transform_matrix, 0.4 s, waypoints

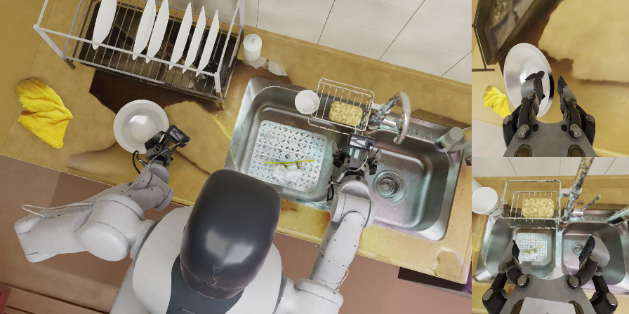R 459 -238 181, 80 14 -59, 16 -99 -1, 121. L 281 308 43, 66 27 -70, -20 -83 -52, 24. Camera 63 -32 1831, 14 6 -99, 38 -92 0
right matrix: 0.583 0.162 0.796 0.459 0.086 -0.987 0.137 -0.238 0.808 -0.012 -0.589 0.181; gripper: 0.121
left matrix: 0.724 -0.204 0.659 0.281 -0.484 -0.830 0.275 0.308 0.491 -0.518 -0.700 0.043; gripper: 0.024

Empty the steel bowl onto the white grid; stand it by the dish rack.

left matrix: 0.724 -0.205 0.658 0.277 -0.485 -0.830 0.275 0.304 0.490 -0.519 -0.701 0.051; gripper: 0.036
